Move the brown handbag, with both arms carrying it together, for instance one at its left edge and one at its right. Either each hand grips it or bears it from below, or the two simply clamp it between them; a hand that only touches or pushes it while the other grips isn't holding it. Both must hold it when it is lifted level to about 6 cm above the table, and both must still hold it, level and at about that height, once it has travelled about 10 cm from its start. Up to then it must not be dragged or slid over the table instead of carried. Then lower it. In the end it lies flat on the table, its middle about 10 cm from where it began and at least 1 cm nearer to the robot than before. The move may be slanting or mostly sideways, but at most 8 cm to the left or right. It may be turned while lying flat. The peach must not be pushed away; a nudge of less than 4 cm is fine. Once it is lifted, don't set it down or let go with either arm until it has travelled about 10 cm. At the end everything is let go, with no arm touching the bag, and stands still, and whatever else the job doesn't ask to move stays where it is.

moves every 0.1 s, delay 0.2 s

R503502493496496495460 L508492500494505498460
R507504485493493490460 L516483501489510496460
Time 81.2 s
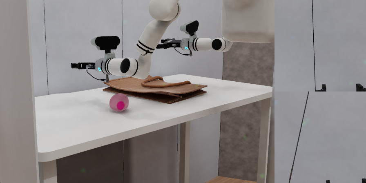C511 R521529713423504563560475576062e619490641 L441542614438508578578503562062e517489538

R515504481491492490460 L523474502487513496460e436420534
R516508476490492489470 L529473503486515496471e456428529
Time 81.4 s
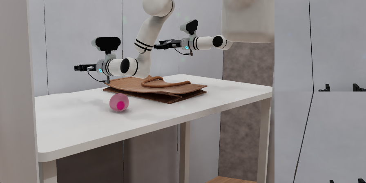C511 R522531709420513559554473580030e627490642 L445544613443516580582505557030e508481542

R516511473491492489483 L534487503486515495483e477447522
R515511471490492490500 L531499502487513496500
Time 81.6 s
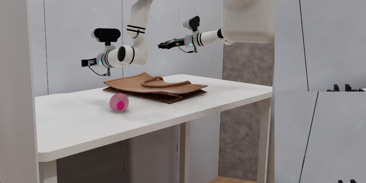C511 R525533704418525552546474585003e636492641 L451539613452526584587507548002e499468548

R514515470490492489500 L531508501487512496500
R514515469489493490500 L530510501487512497500
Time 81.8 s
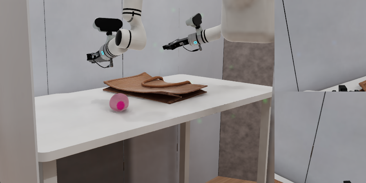C511 R528535699418534545538475589000e639494635 L457539614461535585592508539000e496459552

R514516469490492489500 L531511501487513496500
R514516471492491489500e513494511 L530512501487513496500
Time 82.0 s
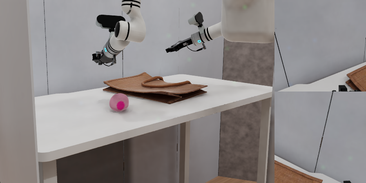C511 R531539692419544538532480593000e640496630 L464541614469544584595509530000e496454555

R515516473492491488500e513491518 L529513500487513496500
R516517476493491488500 L529513500488512496500
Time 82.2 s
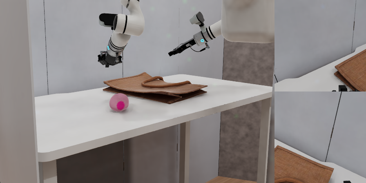C511 R533542686420552529525485596000e642496631 L470544614479553582598508520000e496450558

R509509486497494493500 L517507500492508499500
R507508487497496494500 L515506500494506499500
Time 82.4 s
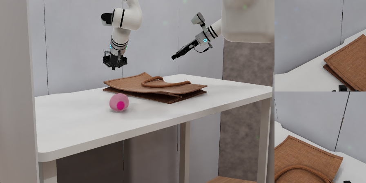C511 R537546680424561521518489598000e644494634 L476547614487561578599506511000e497447561

R507509484496495494500 L517509499493506498500
R506508485496495494500 L517508500493507498500
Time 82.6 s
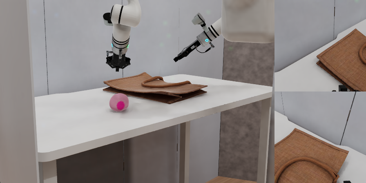C511 R538547678426564518515490598000e645493635 L479548614491564576600506507000e498445563

R505507489497496495500 L513506500494506498500
R503504493498497497500 L508504500496504499500
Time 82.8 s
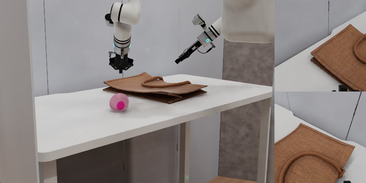C511 R540549675428568513511493599000e645493636 L482550614496568573600504502000e500444564

R503504494498498497500 L506503500497504500500
R504505494498497496500 L506504500496504499500
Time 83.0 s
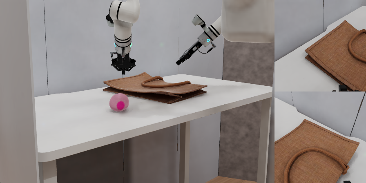C511 R540550673429570510509494599000e645492638 L484551614498570571600503499000e500443566

R503505494497497495500 L507504500495504499500
R503504495497497496500 L507503500495505499500
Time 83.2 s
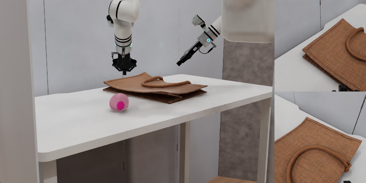C511 R541551672431572508507496600000e644492639 L485551613501572569600502497000e501442566

R503503494497497496500 L507503500496505499500
R504504495498497496500 L505503500496505499500
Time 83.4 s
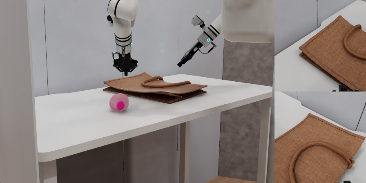C511 R541552671433574505505498600000e643491641 L487552614504574567600501494000e502442567

R501502497499498498500 L503502500497503499500
hold
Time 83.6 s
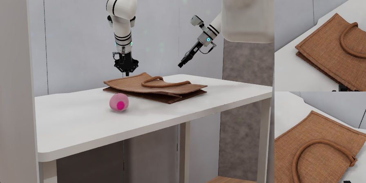C511 R542553670435576502503500600000e643490642 L488553613507576565600499491000e502441568

hold
hold
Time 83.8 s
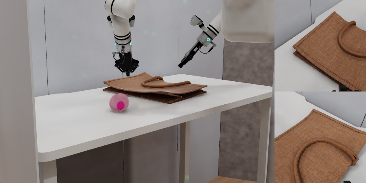C511 R542553669435576502502500600000e642490642 L488552614507577564599499490000e503441569

hold
R498512503 L501513505
R496525506 L501525511
R495532506 L503533511
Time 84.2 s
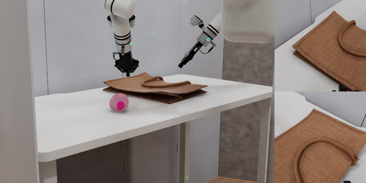C511 R542555670436576501502499600000e641490642 L488554615507577564599500489000e503443569

R494532505 L502533510
R496523504 L502524506
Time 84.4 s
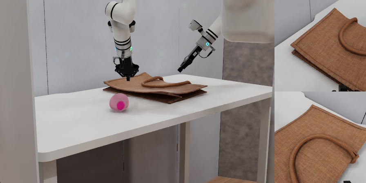C511 R541561672436577501501499600000e639490642 L488561618507577564599500489000e504449568

R497519502 L502520502
R497518501 L501520501
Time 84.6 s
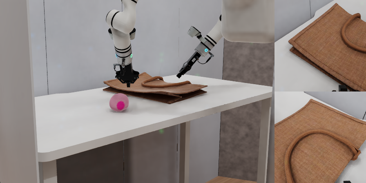C511 R541567672436577501501500600000e636491642 L489566619507577564599500489000e505454567

R499514500 L501516498
R497508499 L502511499
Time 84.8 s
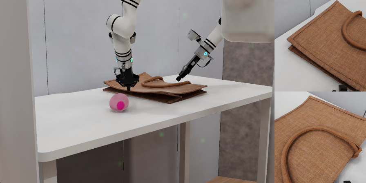C511 R541571673436577501501500600000e634491642 L489570620507576564599500489000e505458566

R495506498 L502508502
R493503494 L505505504
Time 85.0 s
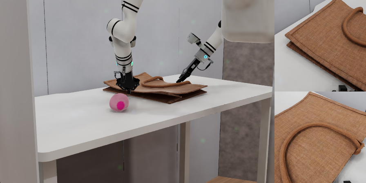C511 R541573673436577501502500600000e633491641 L489572620507577564599500489000e506460565

R492500493 L506502504
R492499493 L506500506
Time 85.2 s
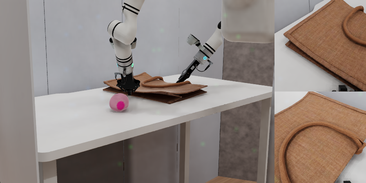C511 R540574672436577501502500600000e632492641 L490573621507577564599500489000e506461565

R494499495e500498504 L505500505
R495499496e501497505 L504499504
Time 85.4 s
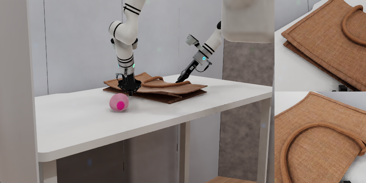C511 R538573670436577501502500600000e632492641 L491573622507577564599500489000e507461566

R495498498 L505499505
R494497496 L506498507
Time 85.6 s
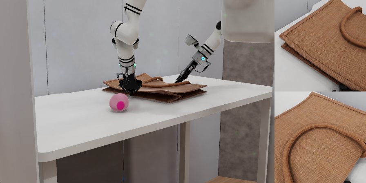C511 R537574669436577501502500600000e632492641 L491573622507577563599500489000e507461567

R494497495 L507497507
R495498495 L505497506
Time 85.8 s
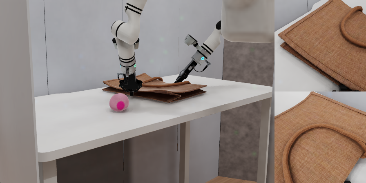C511 R537573669436577502503500600000e632491641 L492573623506578563599500490000e508460567

R495498495 L505497506
R495498494 L505497506
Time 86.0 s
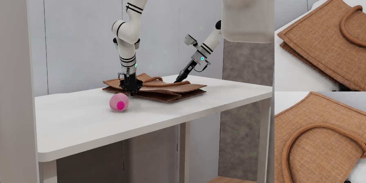C511 R537573670436577502503499600000e632491641 L492573622506578562599500490000e508460568

R496498494 L505497506
R495498494 L505497506
R495498495 L506497505
R495498495 L506497505
R495498495 L506497505
R495498495 L505496506
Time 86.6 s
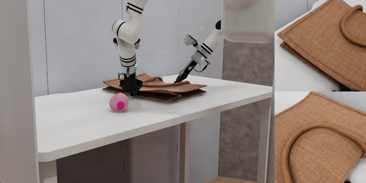C511 R537573670436577502503499600000e632491641 L492574622506578562599501490000e508460568

R495498495 L505496506
R494493493 L507491508
R492487491 L509486510
R493475491 L508473511
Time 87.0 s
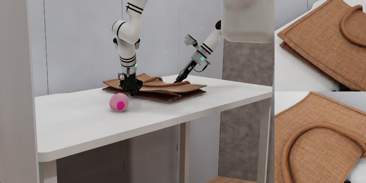C511 R537573670436577503503499600000e632491641 L492573622506578562599500490000e508459568

R493465491 L508462511503501499500
R494465493 L507460514504501499500
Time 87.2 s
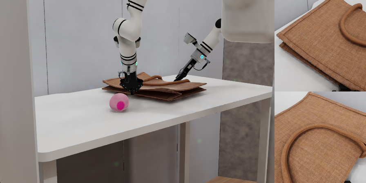C511 R537569669437577503504499600000e634491642 L492570621505579561600501490000e508455570

R494469493 L508463514505501498500
R495481493 L509476513505501498500
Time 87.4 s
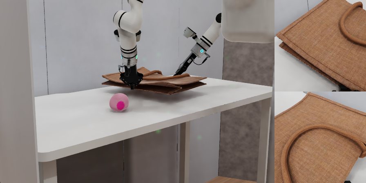C511 R536562669437577503503499600000e636490643 L492564621504580560600502491000e508449572

R494490493 L509488513504501498500
R495496493 L510493512503502498500
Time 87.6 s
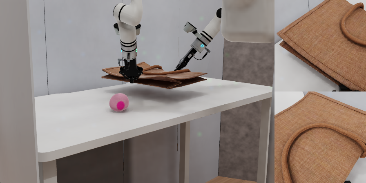C511 R536559669437577503503498600000e637490644 L491559622504579561600502491000e508445573

R494496493 L510493512503502498500
R493496493 L510493511504502498500
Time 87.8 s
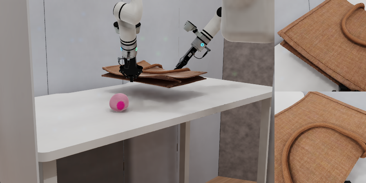C511 R537559669437578503503499600000e637489644 L491559622504579561600502491000e508445573

R493495493 L510493511504502498500
R493495492 L509493511504502498500
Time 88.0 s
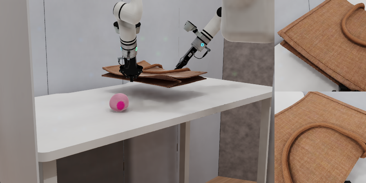C511 R537559669437578503503499600000e637489644 L492559622504579561600502491000e508445573

R493495492 L509493511504501498500
R493495493 L510493511503501498500
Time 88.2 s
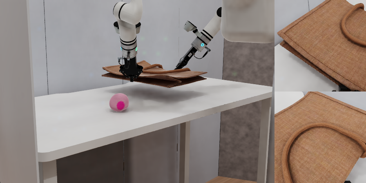C511 R537559669437578503503498600000e637489644 L492559622504579561600502491000e508445573

R493495493 L510493510503501498500
R498495487 L515493505504502498500
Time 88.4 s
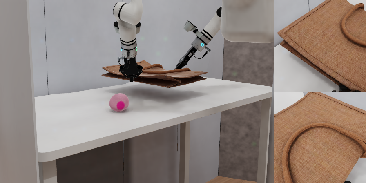C511 R537559669437578503503498600000e637489644 L492559622504579561600502491000e508444573

R504495481 L520494500504502498500
R512497473 L527494492503501497500
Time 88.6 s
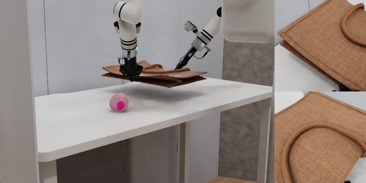C511 R537558669437577503503498600000e638490643 L492559621504579561600502490000e508444573

R517497467 L531493487503501498500
R512496472 L526493492504500498500
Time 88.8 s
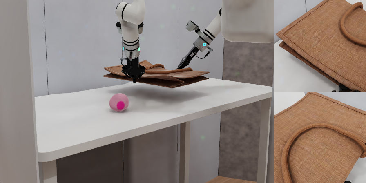C511 R541558665437578503503498600000e642491641 L496559617505579561599502490000e508444574

R512496472 L526492493504500497500
R516496468 L531493488503501498500
